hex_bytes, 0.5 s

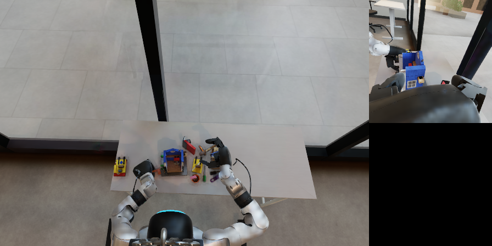R 102 904 326, -90 27 33, 29 -16 94, 77, tips -24 39 131, -28 127 125, -51 43 53. L -142 1094 283, 33 94 12, -31 -1 95, 10, tips 19 73 123, 13 84 121, 47 33 51. Camera 1110, 1 89 45, 100 -2 0

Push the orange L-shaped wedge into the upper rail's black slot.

8008008008008008002C480080080080080080080080080081D8028858007FF807D628027EB808800800800800800800
